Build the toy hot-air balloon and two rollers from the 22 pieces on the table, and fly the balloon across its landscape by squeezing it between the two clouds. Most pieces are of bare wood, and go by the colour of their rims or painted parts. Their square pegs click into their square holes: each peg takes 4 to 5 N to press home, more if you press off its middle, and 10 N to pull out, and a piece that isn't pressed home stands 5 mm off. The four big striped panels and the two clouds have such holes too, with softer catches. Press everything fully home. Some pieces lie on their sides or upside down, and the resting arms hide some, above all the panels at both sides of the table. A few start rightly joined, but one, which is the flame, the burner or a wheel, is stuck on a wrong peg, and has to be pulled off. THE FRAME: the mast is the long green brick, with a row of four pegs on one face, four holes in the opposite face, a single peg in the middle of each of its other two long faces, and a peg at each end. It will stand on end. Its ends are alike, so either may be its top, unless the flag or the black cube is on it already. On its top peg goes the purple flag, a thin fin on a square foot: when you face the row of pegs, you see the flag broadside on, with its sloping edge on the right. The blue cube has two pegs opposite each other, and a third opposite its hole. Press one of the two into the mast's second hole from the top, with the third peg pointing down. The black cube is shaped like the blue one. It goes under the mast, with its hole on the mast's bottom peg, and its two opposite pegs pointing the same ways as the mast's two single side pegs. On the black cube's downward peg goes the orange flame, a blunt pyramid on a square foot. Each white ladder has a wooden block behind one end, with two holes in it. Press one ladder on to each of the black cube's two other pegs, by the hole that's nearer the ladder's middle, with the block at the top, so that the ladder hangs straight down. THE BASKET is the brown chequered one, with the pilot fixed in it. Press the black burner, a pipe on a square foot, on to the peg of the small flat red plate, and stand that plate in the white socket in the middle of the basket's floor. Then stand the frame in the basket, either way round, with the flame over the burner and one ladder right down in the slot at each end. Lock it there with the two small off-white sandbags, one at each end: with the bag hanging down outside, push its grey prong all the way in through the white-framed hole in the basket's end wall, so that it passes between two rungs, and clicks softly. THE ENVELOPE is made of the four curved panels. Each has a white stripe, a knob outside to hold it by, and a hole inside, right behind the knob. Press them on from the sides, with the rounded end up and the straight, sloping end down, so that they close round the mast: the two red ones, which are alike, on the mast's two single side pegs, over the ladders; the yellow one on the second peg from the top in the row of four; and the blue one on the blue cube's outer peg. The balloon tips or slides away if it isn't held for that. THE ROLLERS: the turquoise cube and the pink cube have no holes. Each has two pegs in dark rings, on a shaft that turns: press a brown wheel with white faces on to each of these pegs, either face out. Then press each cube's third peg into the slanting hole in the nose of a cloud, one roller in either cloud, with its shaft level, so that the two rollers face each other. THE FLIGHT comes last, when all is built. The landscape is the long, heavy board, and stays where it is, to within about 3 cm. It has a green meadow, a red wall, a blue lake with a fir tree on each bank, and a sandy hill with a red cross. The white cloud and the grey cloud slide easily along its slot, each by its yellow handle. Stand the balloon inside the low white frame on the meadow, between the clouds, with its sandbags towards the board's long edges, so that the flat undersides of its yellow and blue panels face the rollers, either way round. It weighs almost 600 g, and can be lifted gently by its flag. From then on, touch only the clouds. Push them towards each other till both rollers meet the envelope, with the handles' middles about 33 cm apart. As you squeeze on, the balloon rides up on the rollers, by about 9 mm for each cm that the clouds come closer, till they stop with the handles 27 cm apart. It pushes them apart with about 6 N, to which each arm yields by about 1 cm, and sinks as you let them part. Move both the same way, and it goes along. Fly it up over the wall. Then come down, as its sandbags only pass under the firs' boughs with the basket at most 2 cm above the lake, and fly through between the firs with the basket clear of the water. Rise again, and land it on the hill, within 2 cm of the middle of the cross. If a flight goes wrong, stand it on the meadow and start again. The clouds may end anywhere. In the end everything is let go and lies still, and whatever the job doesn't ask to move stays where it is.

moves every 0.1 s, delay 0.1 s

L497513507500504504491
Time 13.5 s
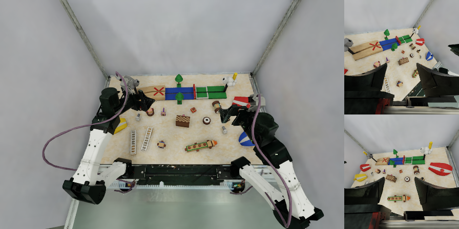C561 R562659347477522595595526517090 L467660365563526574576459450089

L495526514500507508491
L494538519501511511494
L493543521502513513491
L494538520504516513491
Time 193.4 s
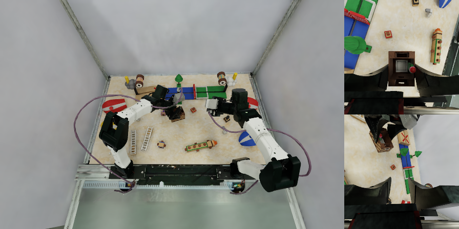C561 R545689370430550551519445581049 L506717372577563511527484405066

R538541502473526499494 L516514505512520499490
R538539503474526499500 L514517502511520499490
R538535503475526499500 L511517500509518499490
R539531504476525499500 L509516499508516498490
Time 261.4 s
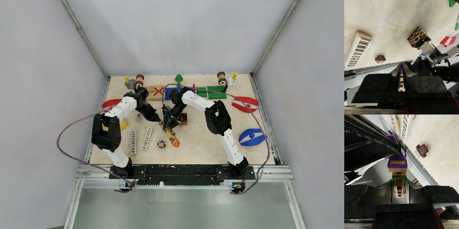C561 R483711342433542439559580491031 L476719362549587502568460562005

R501494501
R501494501
R501494501
R500497500 L500501498501500500496
R499500498500500500490 L500501497502500500496
R499500498 L500502497
L500501496
L501502494
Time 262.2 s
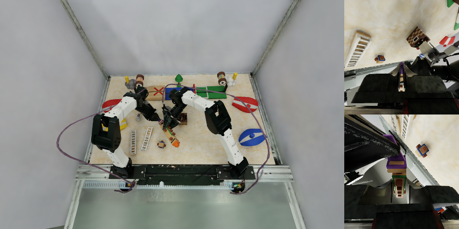C561 R483710342433542439559580490031 L476718362550587503568459561005

L501504493
L501504492
L501505493
L501505493
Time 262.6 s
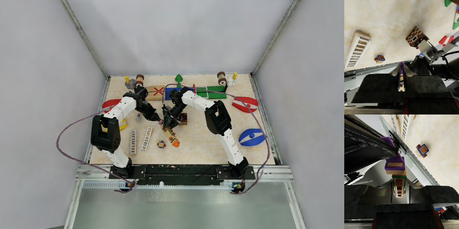C561 R482710343433542439559580490031 L476717362550586504568458561005

L501506493
L501506493
L501506493
R500498500 L501505494
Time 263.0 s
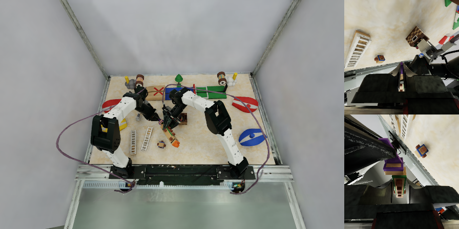C561 R482711342433542439559580490031 L476717362550586504568458561005

R500498500 L501505494
R500498500 L500504495
R500498500 L500504496
R500498500 L500504496
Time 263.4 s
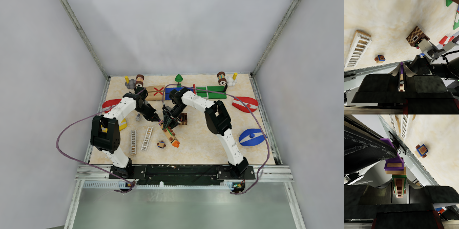C561 R482711342433542439559580490031 L476718362550586504568458561005

R501498500 L500504496
R501498500 L500504497
R500498500 L500503497
R500498499 L500503497
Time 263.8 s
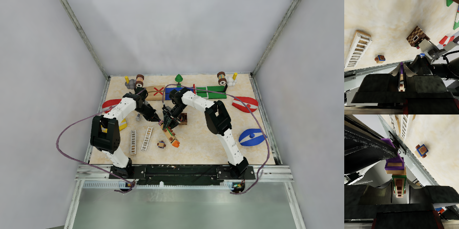C561 R483711342433542439559580490031 L476718361550587504567458561005

R500498500 L500502498
R500498500 L500502498
R500498500 L500502498
R500498500 L500502498
R500498500 L500502498
R500498500 L500502498
R500498500 L500502498
R500498500 L500502498
R500498500 L500502498
R500498500
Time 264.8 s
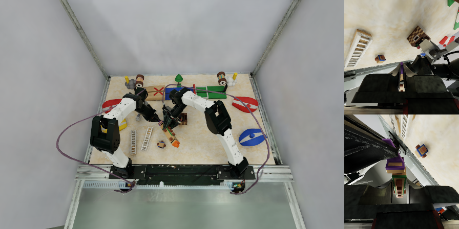C561 R483711342433542439559580490031 L476718361550587503567459561005

R501498500
R501498500
R500498500
R500498500
R500498500
R500498500
R500498500
R500498500
R500498500
R500498500
R500498500
R500498500
R500498500
R500499500 L502502499
R500500500 L503504498500500499496
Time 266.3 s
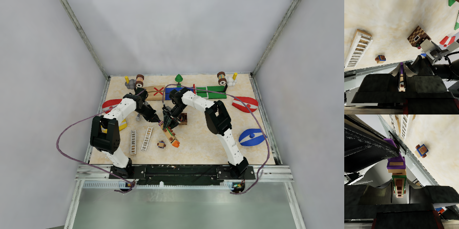C561 R483711342433542439559580490031 L476719361550587504568459561005

L503503498
L502501499
L502499501
L502498502
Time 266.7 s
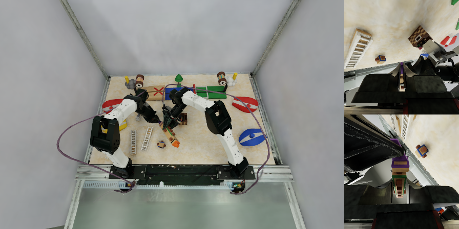C561 R482711342433542439559580490031 L477720360550587503568459561005

L502499501
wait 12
L500499500
L500498499
L501498499
L501498499
L501498499
L500498499
L500498499
L500498499
L500498499
L500498499
L500498499
L500498499
L500498499
L500498499
L500498499
hold
hold
hold
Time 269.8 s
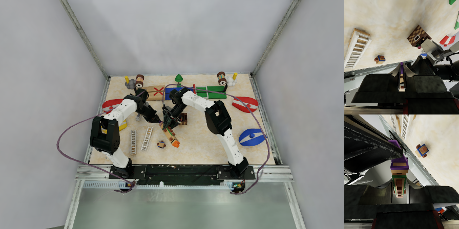C561 R483711342433542439559580490031 L477719360550586504567458561005

L500500498
R500500500 L500500499
L500500499
hold
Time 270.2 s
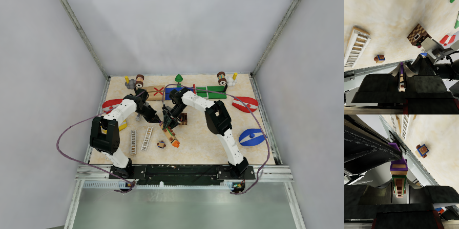C561 R482711342432541439559580490031 L477718359551586503567458561005

L500500499
L501500498
L500500499
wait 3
R501501501 L502499497
R501502503 L504497494499501500496
R502503505501501499490 L507495490499502498496
R502505506 L510493486497502496496
R501508507503501499490 L513491483496503495496
R501510509504501499490 L515489480495503493496
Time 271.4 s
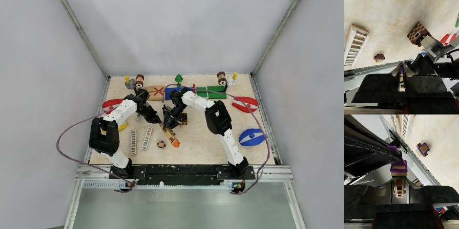C561 R483710341433541438559579488031 L478717358550586504568458560005

R501513512505501499490 L517488479494504492496
R501515514506502499490 L519487477493504490496
R501516514507501499490 L518487478494505490496
R500516515507502499490 L517488479494505490496
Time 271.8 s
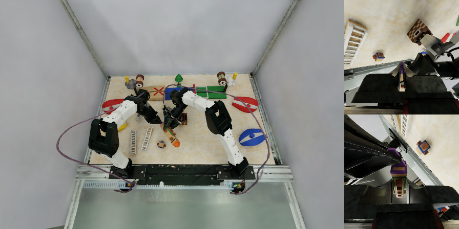C561 R483710341433541437560579487031 L479717357551586504568458560005

R499513512506501500490 L512491485495504493496
R498511510506501500490 L508493489496503495496
R497510508505500501490 L505495492496502496496
R497509507505500501490 L503497495497502497496
R496508506505500501490 L503497495497502497496
R496507506505500501490 L501498497498501498496
R496506505504500502490 L500500499
R496505504504500502490 L498501501499500500496
R496504503504500502490 L497502503
R496503502503500502490 L496503504499500501496
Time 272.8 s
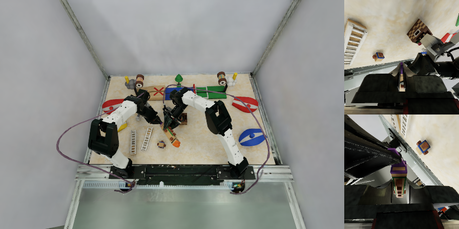C561 R483710341433541438560579487031 L479717357550586504567458560005

R496503503503500502490 L497503503
R497503504503500501490 L497503503
R498503503 L498503502
R498503503 L498503502
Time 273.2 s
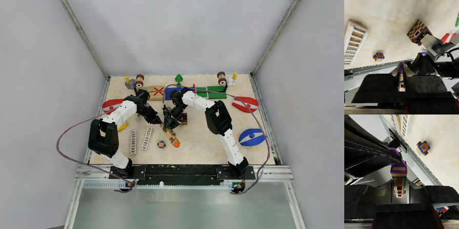C561 R483710341433541438560579488031 L479717357550586504567458561005

R498503503 L498503502
R498503503 L498503502
R498503503 L498503502
R498503503 L498503502
R498503503 L500502501
R499503503
R499503502
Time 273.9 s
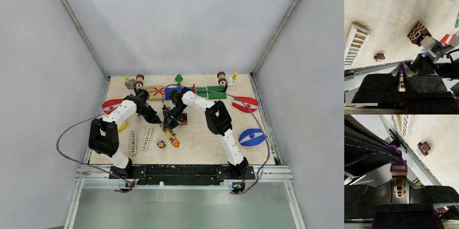C561 R483710341433541438559580488031 L478717358550587504568458561005

R499503502
R499503502
R499503502
R499503502
R499503502
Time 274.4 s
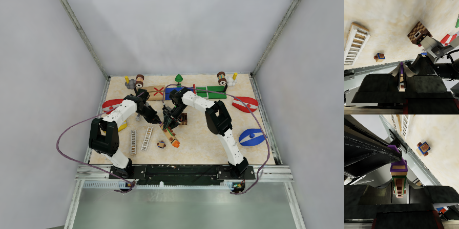C561 R483710341433541438559580488031 L478718358550587504568459561005

R499502502
R499502502
R499502502
R499502502
R499502502
R499502502
R499502502
R499502502
R499502502
R499502501
R500501501
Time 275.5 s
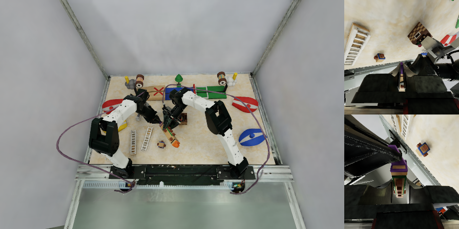C561 R483710342433541439559580489031 L478718358550587504568459561005

hold
R501503504 L505495494499501497496
R502505506501501499490 L510491488497503495496
R503506507502501498490 L512489484497503494496
R503508508502501498490 L514488480496504492496
R503509508502501498490 L516488480496504492496
R503509509502502498490 L517488479496504491496
R502510509503502498490 L518488479496504491496
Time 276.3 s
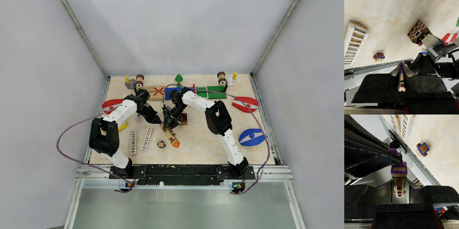C561 R483710342433542439559580489031 L479717357550586503568459561006

R503511510503502498490 L520487478496505491496
R503511510503502498490 L521484477495505490496
R503511511503502498490 L522482476495505490496
R502512511504502498490 L522480475495506489496
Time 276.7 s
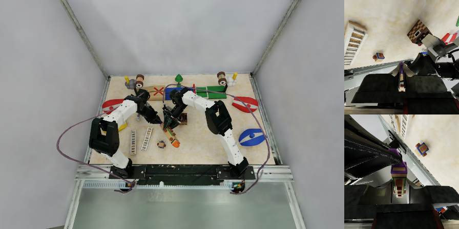C561 R483710342433542439560579489031 L479718357551586503567458561006

R502513512504502498490 L522479473494506488496
R502514513504502498490 L522478471494507488496
R502515514505502498490 L522478469494507487496
R502515514505502498490 L523479469494507487496
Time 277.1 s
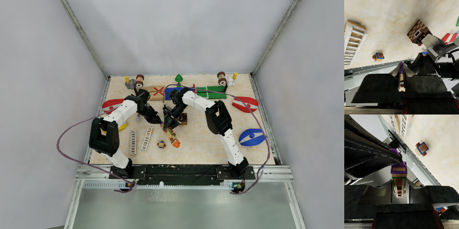C561 R483710342433542438560579489031 L479717357551586503567458561006

R501515514505502498490 L524479470494507487496
R500512510504502499490 L518483476495505490496
R499509507503501500490 L513486482496504492496
R498506505 L509489486498503494496
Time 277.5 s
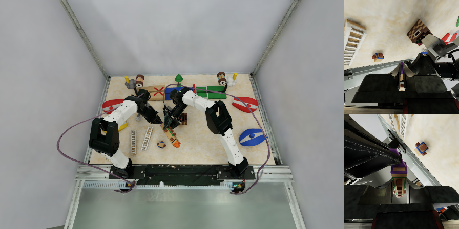C561 R484710342433542438560579489031 L479718357551586503567458561005

R497505503502500500490 L506490489498503495496
R497505503 L506491489498502495496
R497503502 L504492491499502496496
R497502502501500501490 L503493493499501497496
R497501501 L501495495500501498496
R497500500 L499496497500501499496
R497499499 L498497499501500500496
R497498499500500502490 L497498501
R498498499 L497498500
R499498499 L498498499
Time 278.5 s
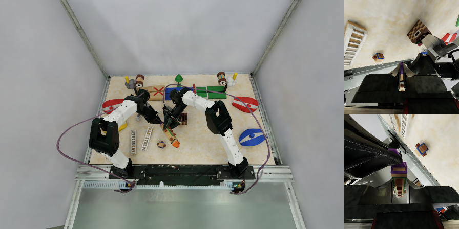C561 R483711342433542439560579489031 L479718358551586503567458561005

R499498499 L499498498
R499498499 L499498498
R499498498 L499498498
R499498499 L499498498
R499498499 L500498498
R499498499 L500498498
R499498498 L499498498
R499498499 L499498498
R499498499 L499498498
R499498499 L499498498
R499498499 L499498498
R499498498 L499498498500500501520
R499498499 L500498498500500501520
R499498498 L500498498500500501517
R501497498 L498499500
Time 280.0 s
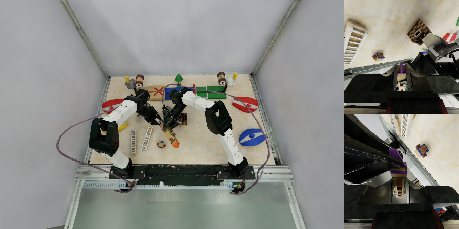C561 R482711342433542439559580490031 L479717357551586502567458561024

R501497498 L498499500
R501497499 L498499500
R501497499 L498499500
R501497499 L498499500
R501497499 L498499500
R501497498 L498499500
R501497498 L498499500
R501497498 L498499501
R501497498 L498499501
R501497498 L498499501
R501497498 L498499501
R501497498 L498499502
R501497498 L498499502
R501497498 L498499502
R501497499 L498499502
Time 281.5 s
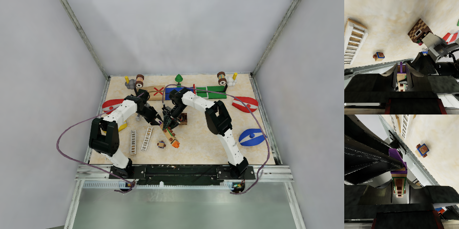C561 R482711342433542439559580490031 L479717357551586502567459561024

R501498499 L498499502
R500498499 L498499502
R500498499 L492488501
R500497499 L485478501
R501498500 L482470500504502499500
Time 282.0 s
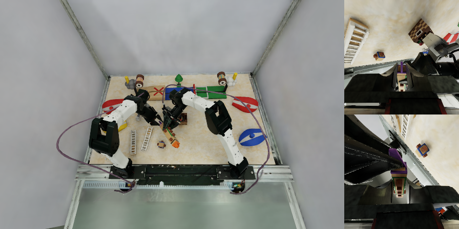C561 R482710341433541439559580489031 L478716357550587501568460562024

L481468499506505498500
R501499499 L486475498511511497506
R501498498 L491482498514517496506
R501498498 L495489496517520495508
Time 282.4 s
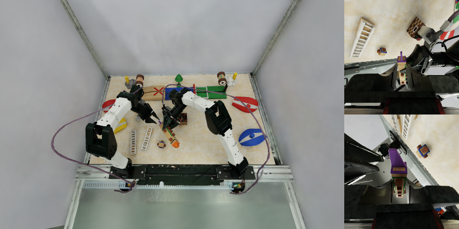C561 R482711342432541439558581490031 L472707356551586505571455555029

R502498499 L496492495520522494500
R513495508505503497490 L499495495521522493506
R524493518510507496490 L502501493521521493500
R526492519511507495490 L503506494516517495500
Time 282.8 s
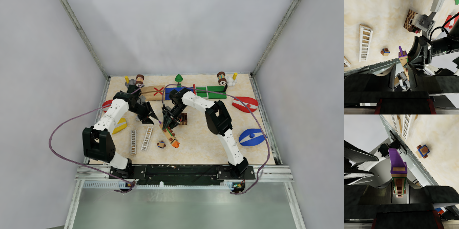C561 R484711342432542440558581491031 L471704353556582508577445533036

R531490527516509495490 L505510496516517495505
R532491529519509494490 L506509497518518494500
R526499520515507493490 L506508499516515494500
R528500522515508492490 L506507498517516494500
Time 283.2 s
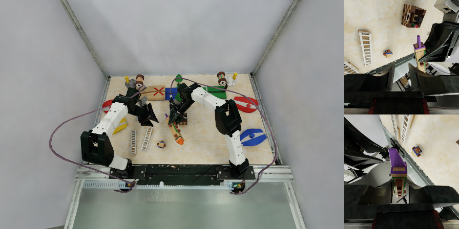C561 R493705350427551455559581497031 L471706350560580509578440516041

R531500525517509492490 L508506498519518494500
R527503521514508492490 L507507498516515494500
R530499525516509492490 L508508497517517494507
R531497529518509492490 L508508497518518493507
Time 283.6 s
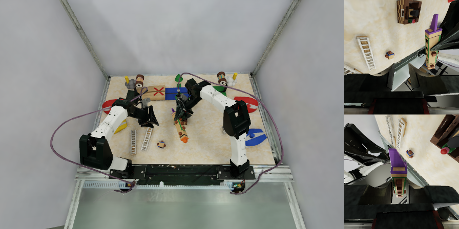C561 R501703357426559468562579503031 L472707348563577511577436499043

R526501523515507493490 L508507499516516494505
R530500526516508493490 L508507497517517494505
R533500528518509492490 L508506497519518493500
R527502524515507493490 L507507497516515494500
